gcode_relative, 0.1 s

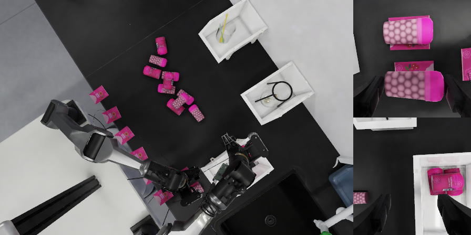R 484 -194 147, 34 8 -94, 2 -100 -7, 60. L 254 -194 44, 5 -27 -96, -99 8 -8, 74. Camera 336 -26 935, 4 6 -100, 82 -57 0

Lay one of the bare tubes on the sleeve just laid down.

T1 G91 G1 X0.0 Y0.0 Z0.0 A0.0 B0.0 C0.0 S60.1
T2 G91 G1 X-0.2 Y0.2 Z-2.2 A0.0 B0.0 C0.0 S63.6
